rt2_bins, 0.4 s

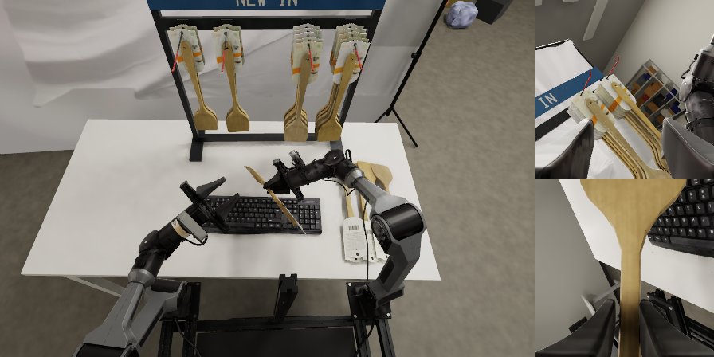R 295 16 216, -9 86 -50, -35 -50 -79, 15. L 194 119 389, 53 -78 34, -44 -59 -68, 50. Camera -146 24 1016, 51 0 -86, 0 -100 0

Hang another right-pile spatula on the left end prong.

0 122 151 138 139 146 128 255 100 118 116 144 120 111 127
